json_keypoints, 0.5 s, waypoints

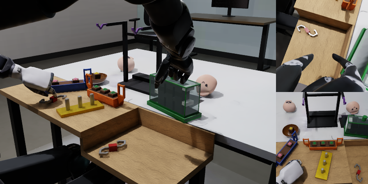R 464 -284 151, -16 47 -87, 94 33 0, 35, tips -4 92 169, -5 145 185, -15 93 120, -33 96 122, -55 97 119. L 347 163 25, 52 27 -81, 46 -89 -1, 28, tips -1 111 158, 0 162 168, 8 104 106, 27 105 107, 46 109 110. Camera -155 -801 418, 67 66 -34, 70 -72 -1
{"right": {"points": [483.7, -339.8, 255.2, 438.4, -292.7, 150.9, 490.2, -274.6, 151.0], "thumb": [-3.6, 92.2, 169.1], "index": [-4.5, 145.1, 185.5], "middle": [-15.5, 92.8, 119.7], "ring": [-33.3, 95.6, 122.1], "little": [-54.7, 96.5, 119.4]}, "left": {"points": [284.7, 129.9, 122.6, 357.8, 141.3, 25.2, 336.0, 183.8, 25.5], "thumb": [-0.5, 111.0, 158.2], "index": [-0.3, 161.7, 167.6], "middle": [8.4, 103.8, 106.2], "ring": [27.1, 104.9, 106.9], "little": [45.7, 109.4, 109.6]}}

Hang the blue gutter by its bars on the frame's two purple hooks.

{"right": {"points": [483.7, -339.2, 255.2, 439.1, -291.6, 151.0, 489.2, -274.2, 151.0], "thumb": [-3.6, 92.7, 168.9], "index": [-4.6, 145.4, 185.5]}, "left": {"points": [270.9, 135.1, 137.0, 356.3, 171.9, 56.6, 323.7, 214.6, 59.5], "thumb": [-0.5, 111.4, 158.1], "index": [-0.3, 161.5, 167.6]}}
